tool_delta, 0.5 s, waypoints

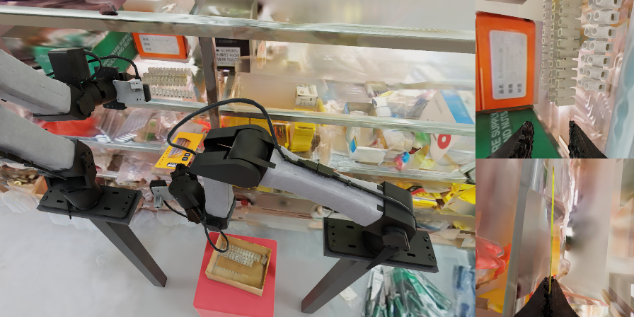R -174 650 482, -39 18 90, -7 -98 17, 2. L -286 442 615, 31 39 86, 1 91 -41, 27. Camera 1243, 0 78 62, 100 0 0

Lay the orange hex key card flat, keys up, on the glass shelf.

R516511422502500502498 L513527476484507499499
